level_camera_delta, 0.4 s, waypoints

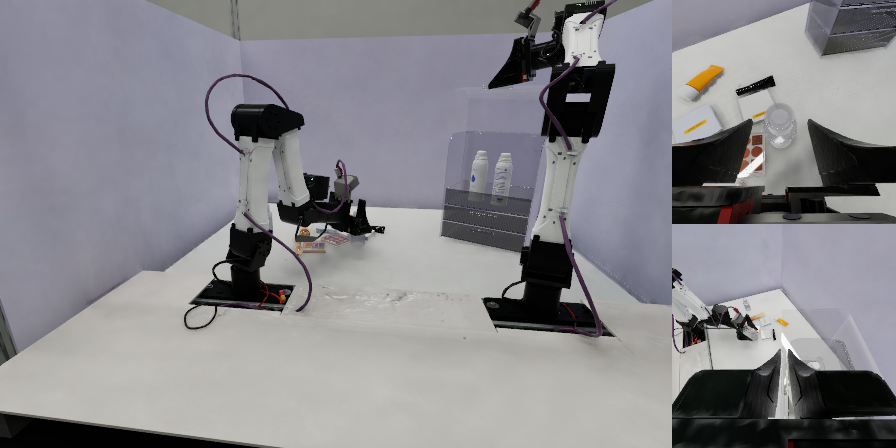R 404 -57 977, -79 16 59, 59 -7 81, 9. L 67 338 1010, 75 19 63, 64 0 -77, 85. Camera 403, 0 32 95, 100 0 0

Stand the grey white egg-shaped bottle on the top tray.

R500500500500500500491 L504502502499499498440
